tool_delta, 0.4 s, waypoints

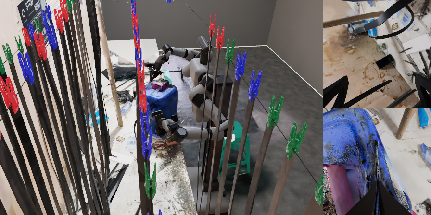R -79 1020 1854, -42 81 -40, -60 8 80, 2. L -43 1011 1315, -51 52 68, 25 85 -46, 89. Camera 1405, 0 56 83, 100 0 0

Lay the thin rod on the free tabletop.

R523531478524530534498 L513562525508514477500
